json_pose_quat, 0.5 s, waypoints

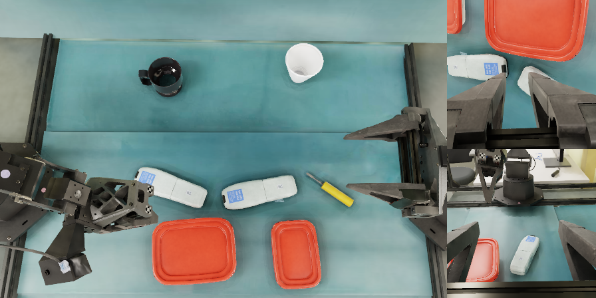R 6 -176 291, 2 100 -1, 100 -2 0, 67. L -71 134 176, -14 -55 -82, -13 83 -54, 18. Camera -144 7 835, 29 1 -96, 2 -100 0
{"right": {"position": [0.006, -0.176, 0.291], "rotation": [0.494, -0.507, -0.498, -0.501], "gripper": 0.067}, "left": {"position": [-0.071, 0.134, 0.176], "rotation": [0.088, 0.040, -0.953, 0.287], "gripper": 0.018}}

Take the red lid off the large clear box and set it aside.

{"right": {"rotation": [0.494, -0.507, -0.498, -0.502]}, "left": {"position": [-0.103, 0.115, 0.157], "rotation": [0.032, -0.225, -0.961, 0.159]}}
